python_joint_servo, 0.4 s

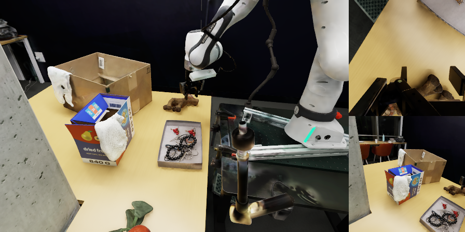R joints -12 26 -9 -127 7 154 25, 511 -204 149, 1 -1 -100, 78 63 0, 62. Camera 404 752 683, 17 -80 -57, -98 -21 0
arm.servo_j([-0.212, 0.457, -0.156, -2.220, 0.119, 2.687, 0.434])
arm.gripper.move(0.062)

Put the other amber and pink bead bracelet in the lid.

arm.servo_j([-0.283, 0.570, -0.180, -2.045, 0.169, 2.607, 0.445])
